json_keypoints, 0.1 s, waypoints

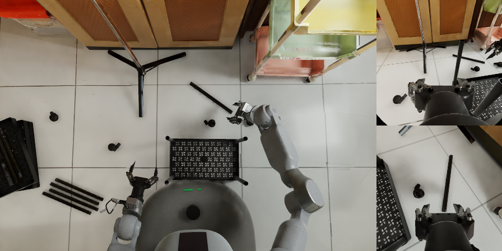R 569 -185 89, 21 38 -90, 90 -45 2, 71. L 308 221 235, 81 -12 -57, -16 -99 -2, 97. Camera 350 -3 1492, 10 2 -99, 0 -100 -2
{"right": {"points": [543.8, -230.4, 196.8, 528.3, -164.3, 87.8, 609.9, -205.0, 89.7]}, "left": {"points": [210.9, 234.8, 303.7, 298.7, 163.1, 233.4, 317.6, 278.1, 236.3]}}

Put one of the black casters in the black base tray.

{"right": {"points": [541.5, -210.4, 201.3, 510.1, -157.3, 88.6, 599.6, -176.9, 91.8]}}
